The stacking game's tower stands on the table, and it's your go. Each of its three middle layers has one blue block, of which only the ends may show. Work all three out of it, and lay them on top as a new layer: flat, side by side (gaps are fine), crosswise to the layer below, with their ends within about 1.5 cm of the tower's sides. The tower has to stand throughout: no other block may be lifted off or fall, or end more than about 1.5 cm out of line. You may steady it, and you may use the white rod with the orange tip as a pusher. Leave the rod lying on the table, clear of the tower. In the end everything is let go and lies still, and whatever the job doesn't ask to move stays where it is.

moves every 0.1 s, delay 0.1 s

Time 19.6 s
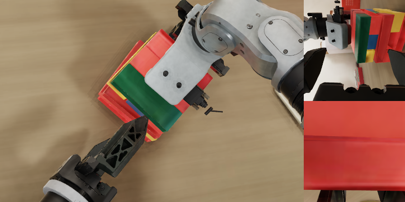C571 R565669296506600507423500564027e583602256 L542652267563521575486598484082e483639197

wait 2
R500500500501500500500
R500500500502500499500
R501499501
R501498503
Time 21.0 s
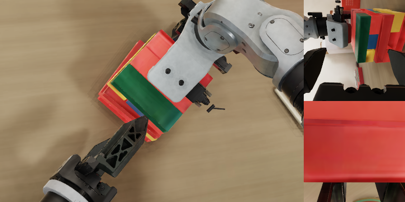C571 R565668297507599509423500564027e583602256 L542652267563521575486598484082e483639197

hold
hold
hold
hold
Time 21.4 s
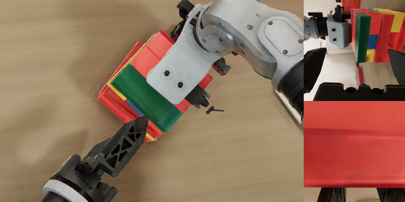C571 R565669296507599509423500564027e583602256 L542652267563521575486598484082e483639197

R502500503
R504500505501500499500
R506499507
R505500506
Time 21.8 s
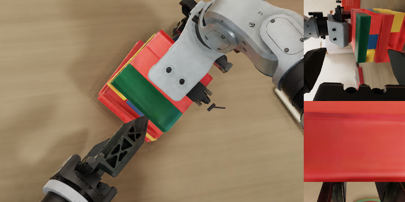C571 R566668298507599510424499565027e582603256 L542652267563521575486598484082e483639197

R504501504
R504500504501500499500
R504499504
R504499505502499498500
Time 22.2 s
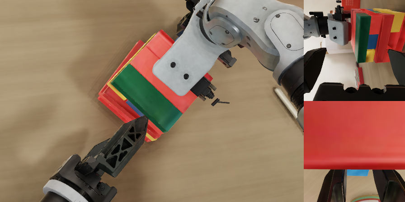C571 R568668299508599510424499565027e581604256 L542652267563521575486598484082e483639197

R506499507502500498500
R504500504
R502500502
hold
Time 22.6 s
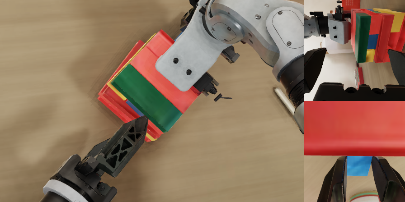C571 R569668301509599512424499565027e581605256 L542652267563521575486598484082e483639197

hold
hold
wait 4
R503499501
R505499502
